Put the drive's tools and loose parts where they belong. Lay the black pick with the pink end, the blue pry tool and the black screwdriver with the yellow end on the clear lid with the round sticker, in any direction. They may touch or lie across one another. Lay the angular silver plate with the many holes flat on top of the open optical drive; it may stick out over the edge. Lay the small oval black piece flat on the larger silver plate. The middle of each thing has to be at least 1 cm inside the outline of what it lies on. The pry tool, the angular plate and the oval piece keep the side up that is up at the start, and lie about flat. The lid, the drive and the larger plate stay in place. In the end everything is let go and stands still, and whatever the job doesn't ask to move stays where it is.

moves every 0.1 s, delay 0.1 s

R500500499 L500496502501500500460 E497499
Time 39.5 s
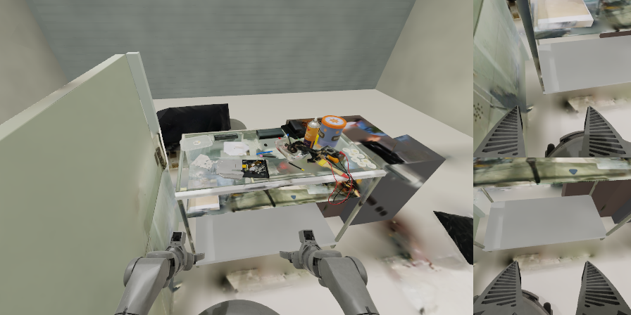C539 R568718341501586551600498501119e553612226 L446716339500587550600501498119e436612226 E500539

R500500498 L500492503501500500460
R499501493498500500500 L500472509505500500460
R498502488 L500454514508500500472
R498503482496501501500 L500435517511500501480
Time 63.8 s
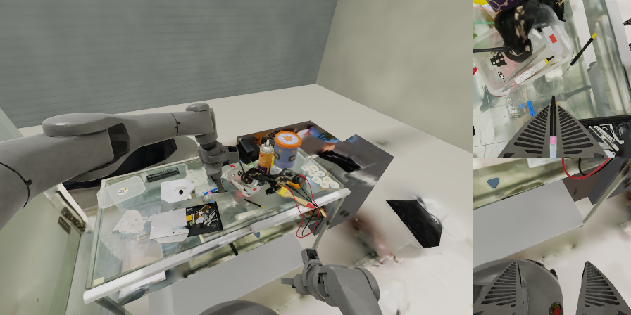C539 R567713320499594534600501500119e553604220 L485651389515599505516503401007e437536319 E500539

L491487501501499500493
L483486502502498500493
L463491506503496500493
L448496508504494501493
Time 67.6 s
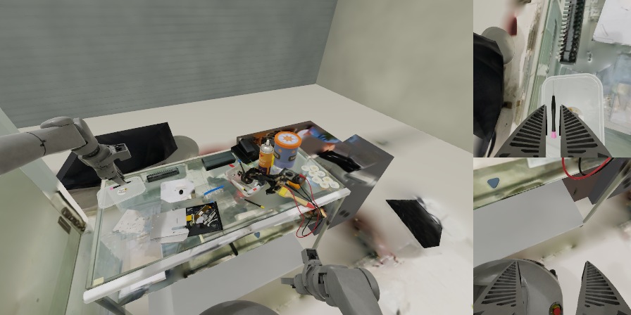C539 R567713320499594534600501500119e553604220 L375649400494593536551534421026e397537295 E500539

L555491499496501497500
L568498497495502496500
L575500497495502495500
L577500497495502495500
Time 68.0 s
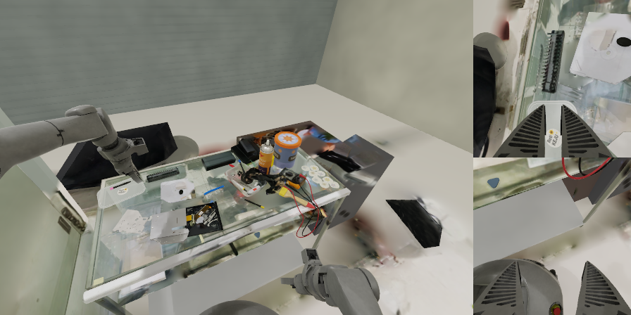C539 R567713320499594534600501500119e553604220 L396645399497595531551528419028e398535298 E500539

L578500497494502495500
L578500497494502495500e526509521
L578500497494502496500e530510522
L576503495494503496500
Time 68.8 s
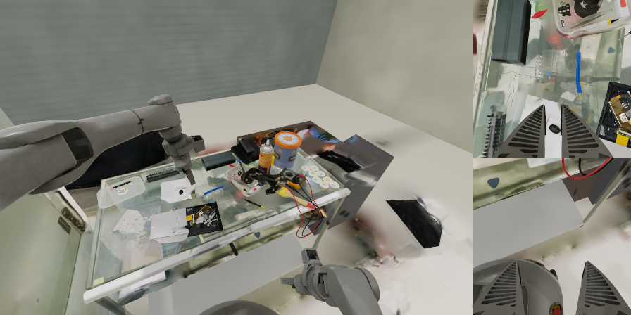C538 R567713320499594534600501500119e553604220 L454646398508598516549510413029e422538314 E500539

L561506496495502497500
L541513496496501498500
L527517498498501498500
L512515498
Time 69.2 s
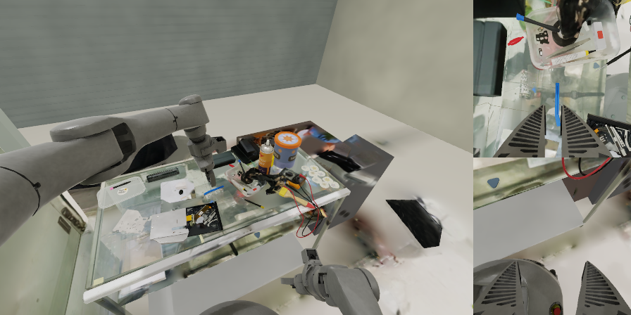C538 R567713320499594534600501500119e553604220 L473650398511599511548504412029e439539319 E500539

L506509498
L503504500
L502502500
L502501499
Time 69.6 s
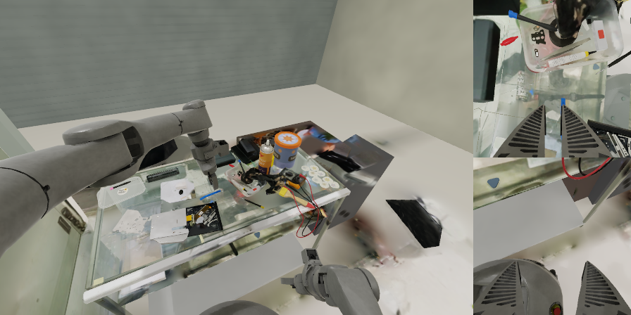C538 R567713320499594534600501500119e553604220 L474653397512599510547504412029e442540319 E500539

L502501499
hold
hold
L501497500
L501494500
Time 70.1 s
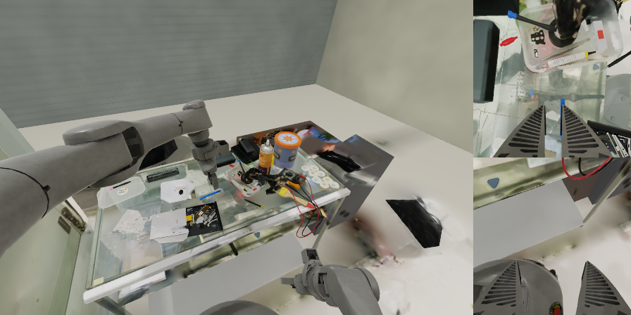C538 R567713320499594534600501500119e553604220 L475653397512599510547503412029e442540319 E500539

L500492498
L499492495
L495496485
L491500477
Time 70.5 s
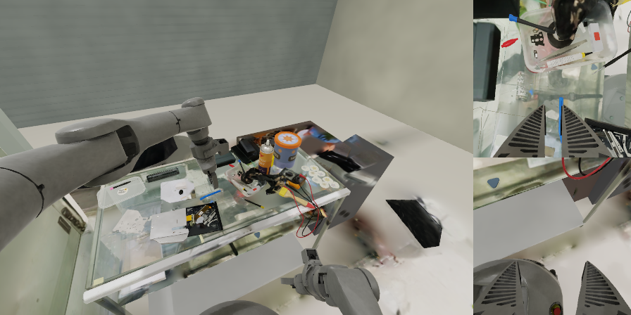C538 R567713320499594534600501500119e553604220 L475650396512599510547503412029e438540318 E500539

L490507481499500500500
L493511489
L499508496
L501505498
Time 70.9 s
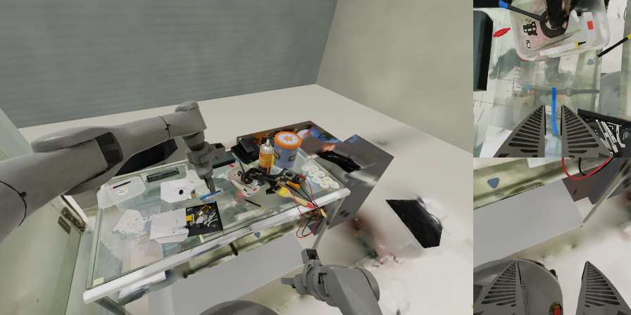C538 R567713320499594534600501500119e553604220 L472652390512599510547503412029e431542316 E500539

L501502500
L501501500
hold
hold
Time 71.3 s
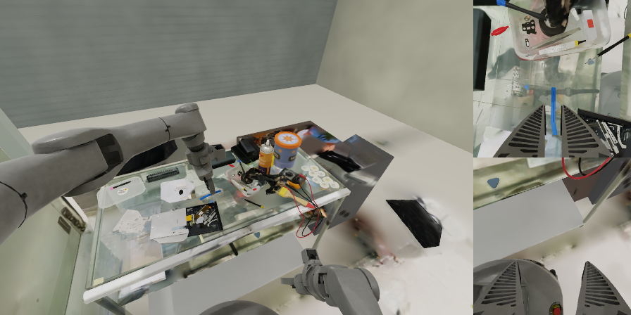C538 R567713320499594534600501500119e553604220 L472653390512599510547503412029e431543316 E500539

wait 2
L501504500
L501508501
L501509501
L501509500
L500507500
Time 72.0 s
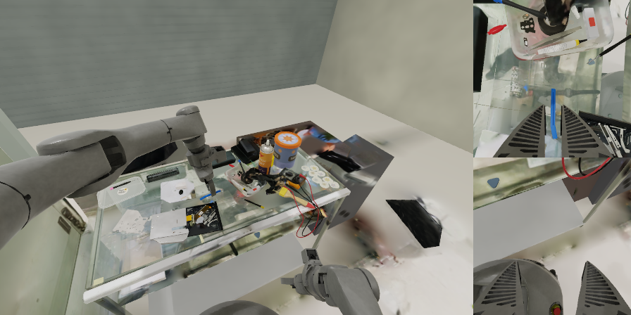C538 R567713320499594534600501500119e553604220 L472656390513599510547503412029e432544316 E500539

L500505500
L500503501
L500502501
hold
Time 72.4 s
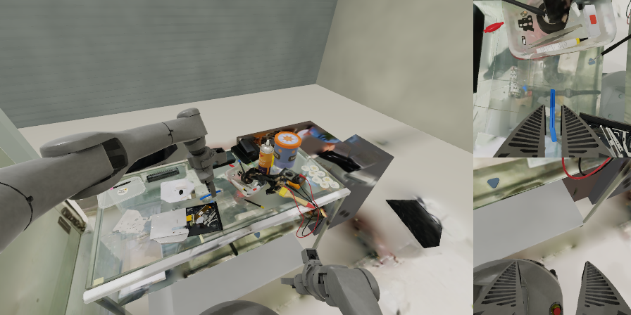C538 R567713320499594534600501500119e553604220 L473657390513599510547502412029e433545316 E500539

hold
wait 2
L499501500501501500488
L499501500501501500488
L499501500500500500478
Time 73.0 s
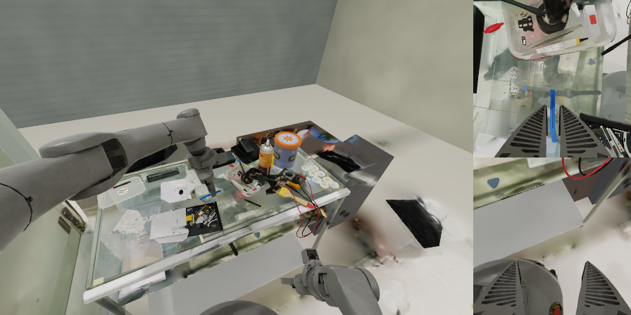C538 R567713320499594534600501500119e553604220 L473657390513599510547503412019e432545316 E500539

L499501500500500500484
L500501500500500500491
L499501500500500500491
L499500500500500500491
L499499500
L500498500
L499491500
L499485500
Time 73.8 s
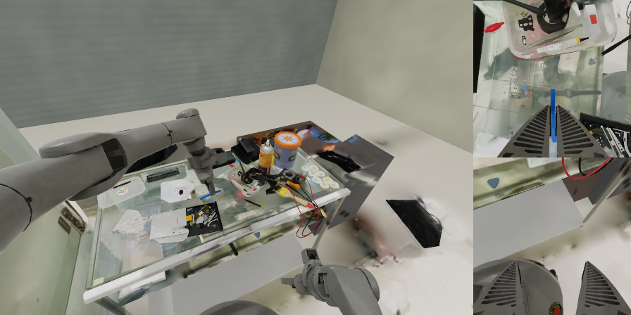C538 R567713320499594534600501500119e553604220 L473657390513599510547503412009e432545316 E500539

L499485500
L499488500
L499494500
L499498499
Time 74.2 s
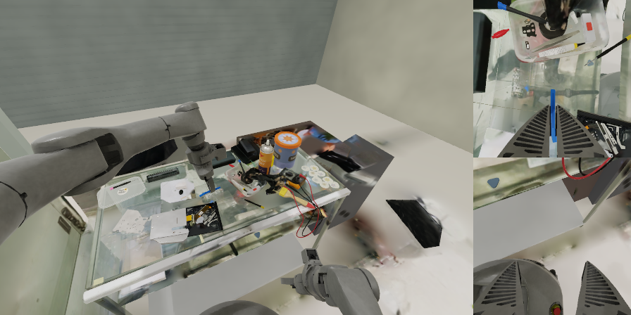C538 R567713320499594534600501500119e553604220 L473652391513599510547503412009e431543316 E500539

hold
hold
L500496499
L500492499
L497492500
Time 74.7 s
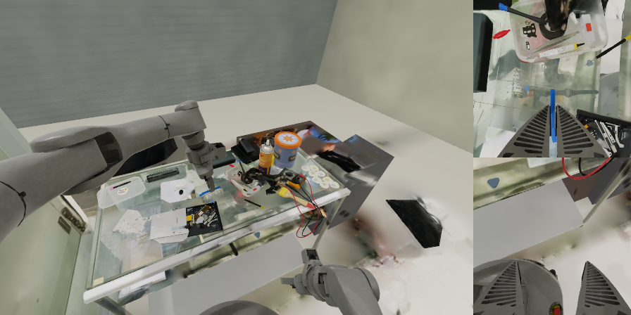C538 R567713320499594534600501500119e553604220 L473651391513599510547503412009e430542316 E500539

L495494500
L480497500501500501491
L465498500502499501491
L444500502503498502491
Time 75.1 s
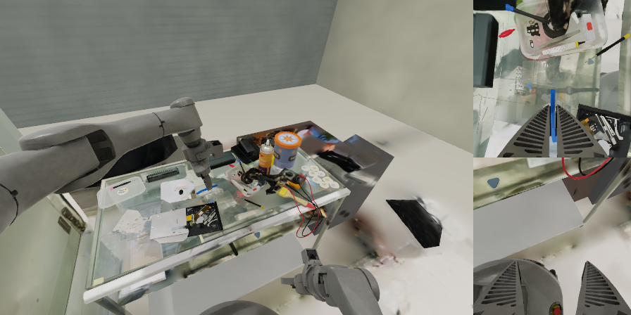C538 R567713320499594534600501500119e553604220 L468649391513599511547504412009e426541315 E500539

L432501503504498503491
L424501503505498503491
L422500504505498503491
L420501504505497504491
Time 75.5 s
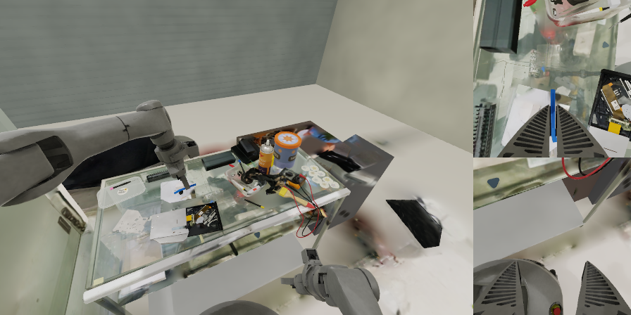C538 R567713320499594534600501500119e553604220 L443649391510598516549509413009e411540307 E500539

L421500504505497504491
L421500503504498503491
L420500503504498503491
L420500503504497504491
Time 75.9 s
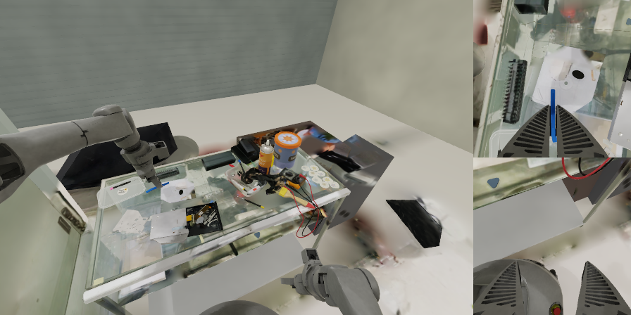C538 R567713320499594534600501500119e553604220 L413648392506597522551516416009e400538299 E500539

L421500503505497504491
L430503503504498503491
L438506501503498503491
L460513500502499502491
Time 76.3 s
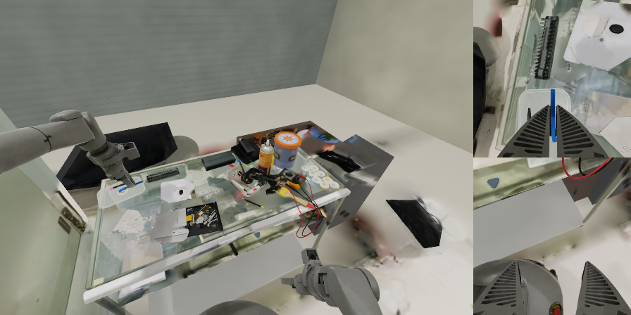C538 R567713320499594534600501500119e553604220 L385649393501596528553523419009e395537294 E500539

L475518500
L490515500
L497509500
L499504500500501501514
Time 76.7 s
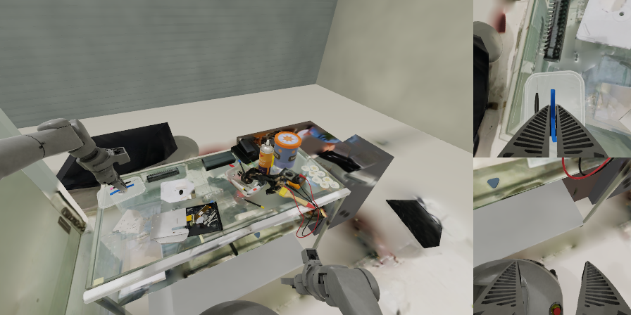C538 R567713320499594534600501500119e553604220 L376654393500596529554524420009e397539295 E500539

L499502500500501501513
L498501500500500501512
hold
L498501500
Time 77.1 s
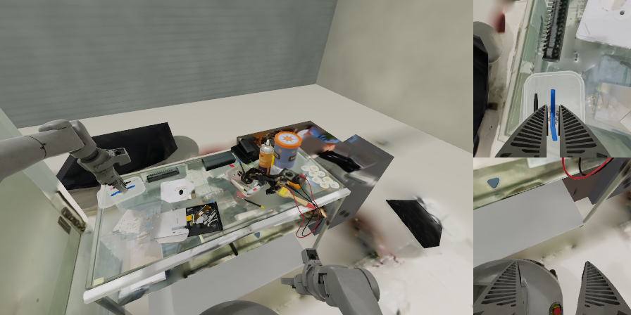C538 R567713320499594534600501500119e553604220 L376655393500596529554524419020e397539295 E500539

hold
hold
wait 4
L501494500500500500508
L502487500500501500508
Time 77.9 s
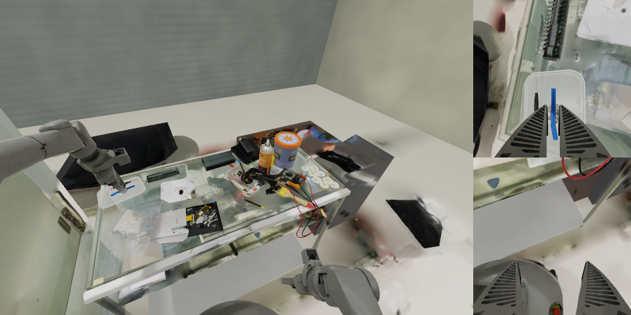C538 R567713320499594534600501500119e553604220 L376654393499596529554525419022e396539295 E500539

L512474498500503500500
L523465497499505500500
L543474495498509500500
L558487494497513500500
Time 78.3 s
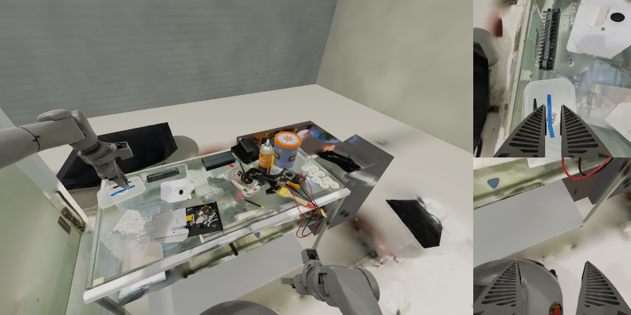C538 R567713320499594534600501500119e553604220 L384645392501596528549524416027e394535292 E500539

L570495492496515500500
L574497493497515500500
L577498492497516500500
L576498491496517501500
